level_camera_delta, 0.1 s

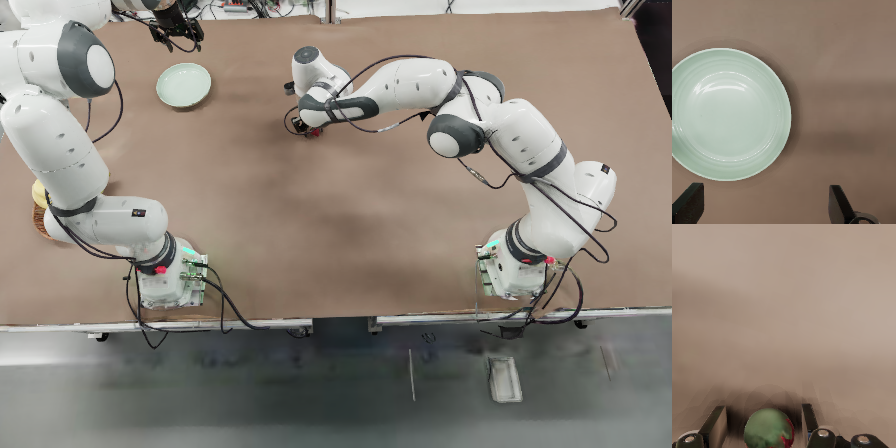R -79 1122 768, 0 100 -1, 93 0 38, 52. L -481 924 938, 0 100 0, 100 0 3, 83. Camera 1131, 0 94 35, 100 0 0

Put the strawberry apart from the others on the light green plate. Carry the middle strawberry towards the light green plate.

R506464501500501500501 L523507489500498500480
